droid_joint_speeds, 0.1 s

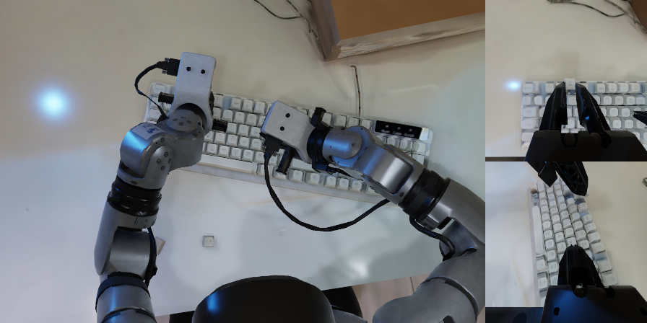R joints -40 -47 43 -9 43 38 16, 300 -46 33, 38 62 -68, 86 -51 1, 0. L joints -53 18 -17 9 -59 76 39, 373 43 42, 57 -19 -80, -33 -95 0, 13. Camera 114 18 945, 16 -2 -99, -15 -99 0

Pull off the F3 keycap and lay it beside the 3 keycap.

[0.00, 0.00, 0.00, -0.01, 0.00, 0.02, -0.02, 1.00, 0.02, 0.06, -0.09, -0.03, 0.01, -0.08, -0.07, 1.00]
